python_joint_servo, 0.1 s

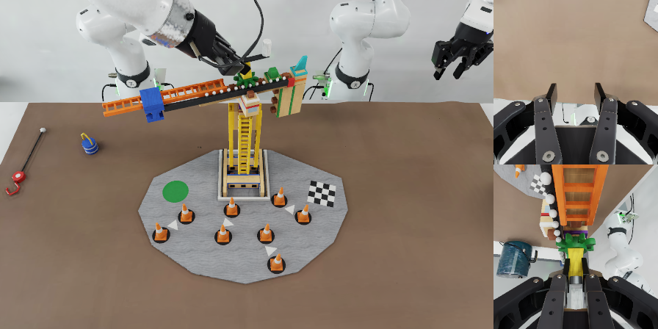R joints 34 -1 -13 -96 45 95 89, 454 -22 415, -25 67 -70, -94 -33 2, 16. L joints -9 -37 16 -132 8 97 2, 354 505 316, 0 0 -100, 7 -100 0, 50. Camera 1055 -45 890, -59 4 -81, 3 100 3
right.servo_j([0.602, -0.016, -0.232, -1.670, 0.787, 1.662, 1.553])
right.gripper.move(0.016)
left.servo_j([-0.150, -0.648, 0.272, -2.303, 0.144, 1.687, 0.033])
left.gripper.move(0.050)

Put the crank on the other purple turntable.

right.servo_j([0.604, -0.003, -0.232, -1.653, 0.784, 1.653, 1.557])
right.gripper.move(0.000)
